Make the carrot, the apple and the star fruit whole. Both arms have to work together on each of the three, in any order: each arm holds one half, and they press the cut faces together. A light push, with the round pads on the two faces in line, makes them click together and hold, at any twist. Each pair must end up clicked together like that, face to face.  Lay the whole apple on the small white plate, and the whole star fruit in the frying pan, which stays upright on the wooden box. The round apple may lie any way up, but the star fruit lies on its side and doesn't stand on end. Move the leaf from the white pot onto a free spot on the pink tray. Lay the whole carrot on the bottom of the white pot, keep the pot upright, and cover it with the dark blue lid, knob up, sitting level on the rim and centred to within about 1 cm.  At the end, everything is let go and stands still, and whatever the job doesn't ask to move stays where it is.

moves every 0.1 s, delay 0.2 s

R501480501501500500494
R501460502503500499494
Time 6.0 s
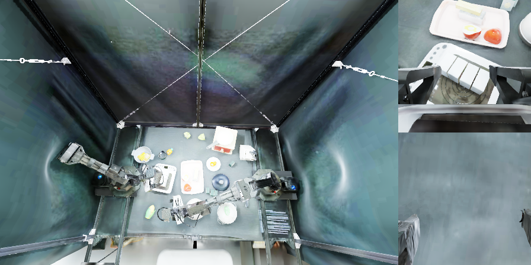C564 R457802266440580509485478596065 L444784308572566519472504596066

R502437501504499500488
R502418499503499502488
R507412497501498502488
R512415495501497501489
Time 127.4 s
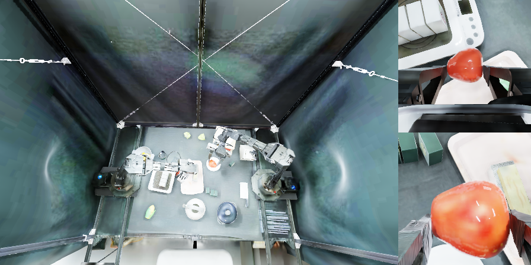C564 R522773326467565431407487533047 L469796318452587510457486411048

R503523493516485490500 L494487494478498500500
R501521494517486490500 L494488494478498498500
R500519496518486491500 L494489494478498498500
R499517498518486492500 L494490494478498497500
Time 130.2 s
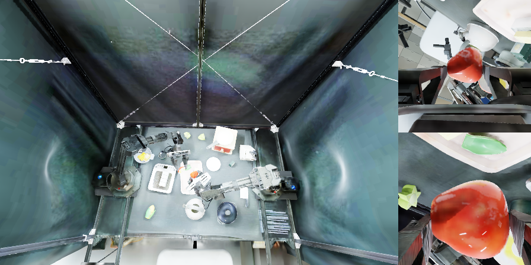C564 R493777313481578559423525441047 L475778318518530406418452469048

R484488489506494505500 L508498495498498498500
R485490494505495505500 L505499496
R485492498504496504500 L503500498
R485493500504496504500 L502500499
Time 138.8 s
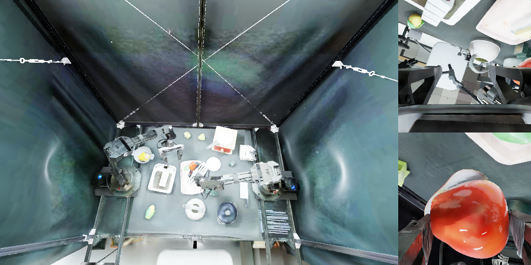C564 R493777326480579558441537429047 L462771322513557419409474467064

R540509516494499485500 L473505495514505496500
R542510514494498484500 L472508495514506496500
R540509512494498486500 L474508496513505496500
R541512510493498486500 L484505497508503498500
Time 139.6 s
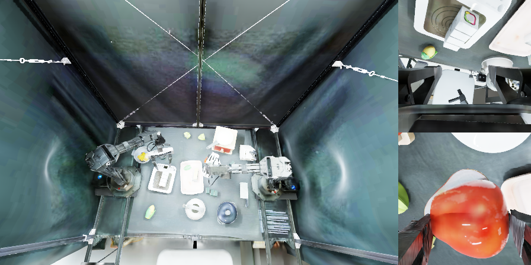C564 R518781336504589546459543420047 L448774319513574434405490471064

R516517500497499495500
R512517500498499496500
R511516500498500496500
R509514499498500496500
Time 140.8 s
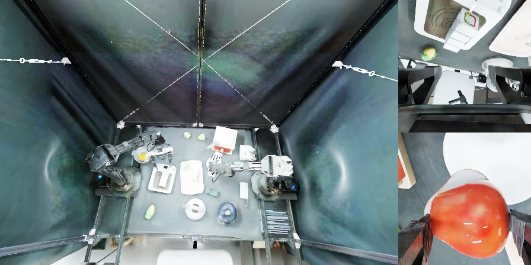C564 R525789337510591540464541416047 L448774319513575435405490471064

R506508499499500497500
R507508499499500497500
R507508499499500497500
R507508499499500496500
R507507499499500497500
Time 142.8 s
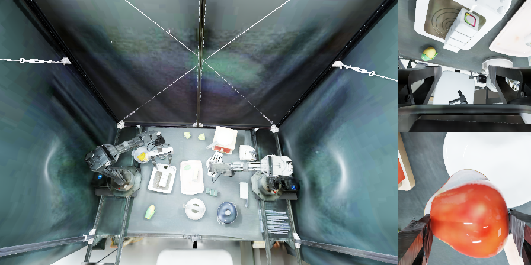C564 R526790337511591540465541416047 L448774319512575435405490471064

R506519498499500494500
R503518499499500496500
R503518499499500497500
R504516499
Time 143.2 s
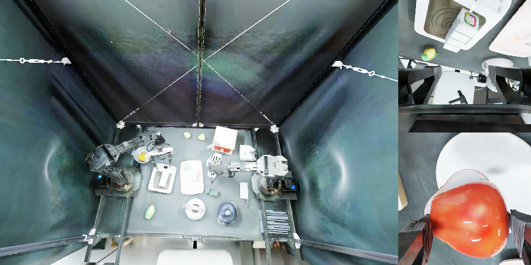C564 R527795336517590539468543415047 L448774319512575435405490471064

R505515499
R506515499
R507514499500501497500
R508514499500501497500
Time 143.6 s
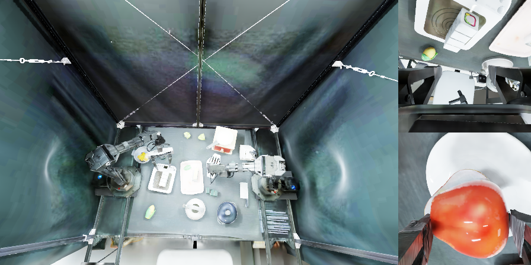C564 R526798336517591539468542415047 L448774319512575435405490471064

R508514498
R508514498499500497500
R508512498499500497500
R508509498499501497500
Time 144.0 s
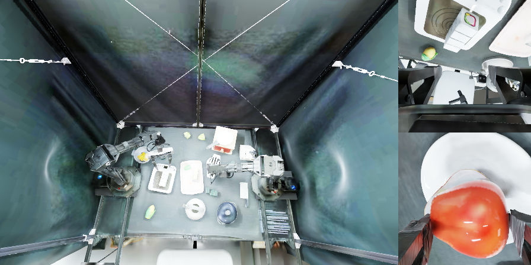C564 R526801336517591539468542415047 L448774319512575435405490471064

R508508498499501497500
R508508499499501497500
R508507499500501497500
R509508498500501496500
R508508499499501496500
R508507499499501497500
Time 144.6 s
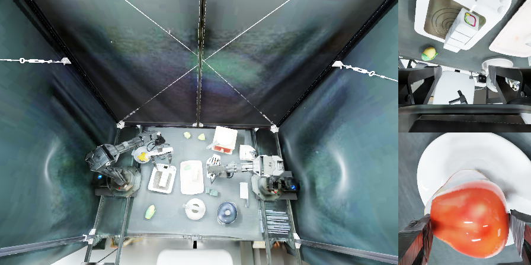C564 R526802336516591539468542415047 L448774319512575435405490471064

R507506498
R507506499
R507506498499501497500
R508506498500501497500
R508507498500501497500
R507506498499500497500
R508506499499500497500
R507506498499500497500
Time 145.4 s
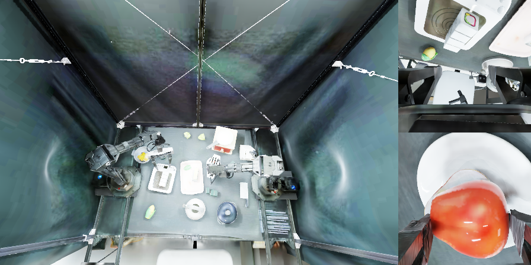C564 R526802336517591539468542415047 L448774319512575435405490471064

R507506498499501497500
R508506499500500497500
R508506499500500497517
R508506499500500497517
R507506498499501497511
R508507497499501497500
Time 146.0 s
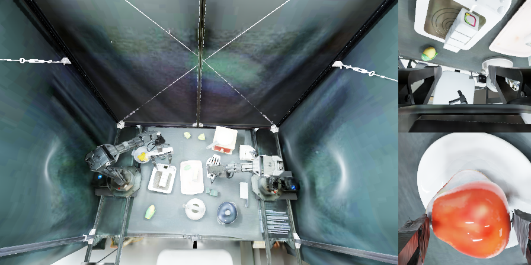C564 R526802336517591539468542415057 L448774319512575435405490471064

R507506498499501497500
R507506498499500497500
R507506498499501497500
R504492493 L500507510506502500500
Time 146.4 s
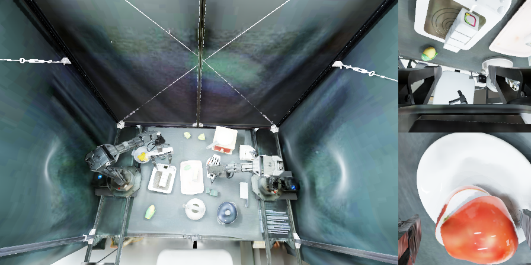C564 R526802336517591539468542415063 L448774319512575435405490471064

R502479487500501497500 L501515519512505499500
R499474487 L502515521513505498500
R501469489500505502500 L504516525516506497500
R506465494499512504500 L505518531519508497500
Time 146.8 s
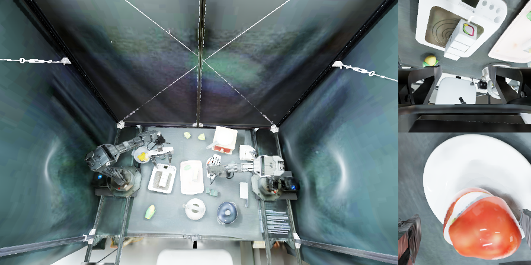C564 R527798335519590539467543416063 L447777323511579440404493473064

R506474497499510503500 L504513523514506498500
R508479501500513504500 L505512525514507498500
R511480506500517505500 L506512531517509497500
R514478508500520507500 L507513538520511496500
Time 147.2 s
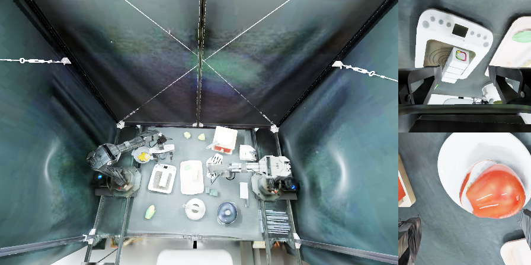C564 R527788333518591537459542419063 L448782330509588453402499479064

R516479510500521507500 L508512540521512497500
R516482509499520507500 L509509539521512497500
R517483509499520506500 L510507540521513496500
R517485509499521506500 L512504540521514496500
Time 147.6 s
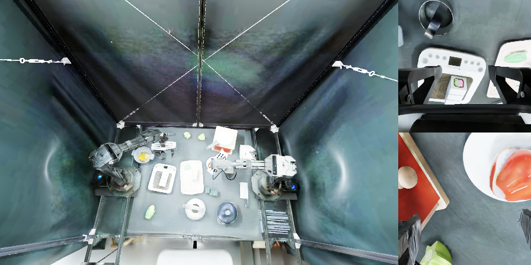C564 R531780336518592534436537432063 L449787343508596474400506493064

R518486508499521506500 L512502541521513497500
R518487508500521506500 L514500540521514497500
R519488508500521506500 L515498539520514497500
R520490507499520505500 L516496539520515497500
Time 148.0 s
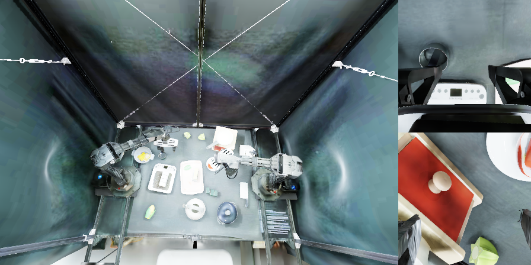C564 R537773340517594530418530451063 L452790356509600496401509510064

R521491506498520505500 L517494539520515497500
R522492505498521505500 L519492537520515498500
R521492504499521505500 L520491536520515498500
R521493504499521504500 L521489535520517498500
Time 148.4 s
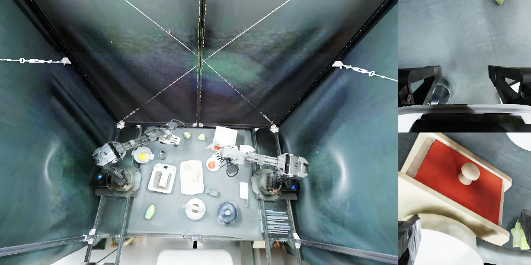C564 R542767344514595527406522473063 L456790368512598516404507529064

R521494503498520504500 L523488534520517498500
R520495502498519504500 L522488531518516498500
R518496501498517503500 L522488526516514498500
R515499499498514502500 L519490522513512498500
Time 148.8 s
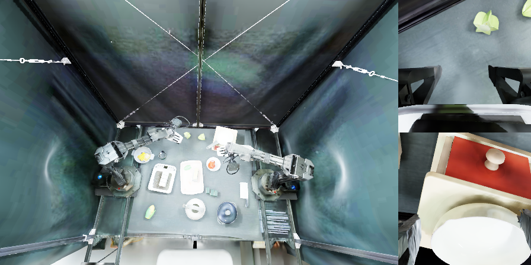C564 R547762346513596525401514495063 L461788378517593532411501545064

R512501498497511501500 L516496516510508498500
R510502498497509501500 L512499512507506498500
R508504498497508500500 L509502509505504498500
R507505497498507499500 L507503507504503499500
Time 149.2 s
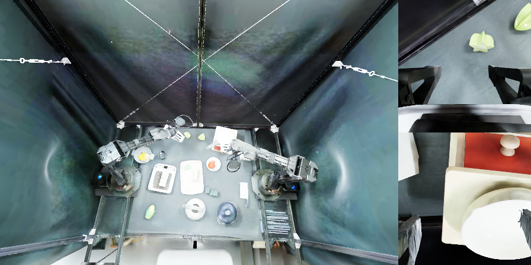C564 R552759347511597523401508512063 L466787384523588543418494556064

R507505497498506499500 L506504506503503499500
R507504497498506500500 L505504505503502499500
R508505498497506499500 L504504506503502499500
R506506498497505499500 L503504505503502500500
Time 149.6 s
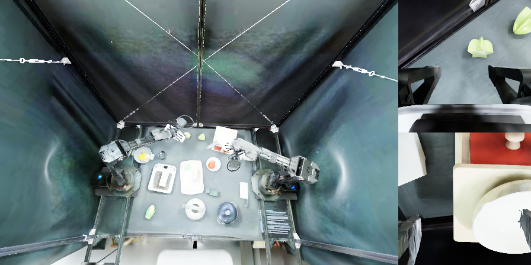C564 R554757347510597522402505521063 L468789387526585545420493559064

R504507498497503498500 L503501504
R502507497498502498500 L502500502
R502508497498501498500 L502498502
R501507497498501498500 L502498501
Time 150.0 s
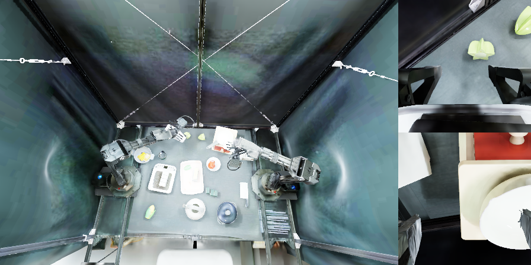C564 R556756348510597522403504524063 L469791388526585546421491560064

R502508497497501498500 L502498502
R501508497498501498500 L502498501
R501508497498501498500 L502497502
R501508497498501498500 L502498501
R502508497498501497500 L502498501
R501508496497500497500 L502497501
R501508497498500498500 L502497501
R501508497498500498500 L502498501
R501508497498501498500 L502497501
R501508497497500498500 L513501506
R501508497498500498500 L524505511502501497500
R501508497498501498500 L534508514502501496500
R501508497498500498500 L535509514503502496500
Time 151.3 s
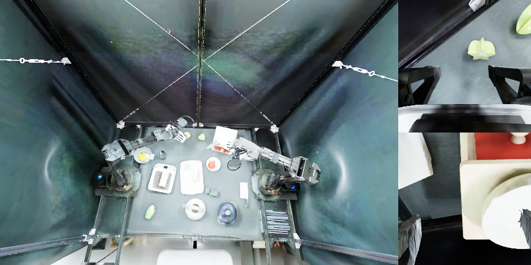C564 R556756347510597522403504525063 L470792389525585546421491560064

R500508497497500498500 L527505511503502497500
R501508497498500497500 L520505509503501497500
R501508497498501498500 L515507510502501497500
R501508497498501498500 L514506509502501497500
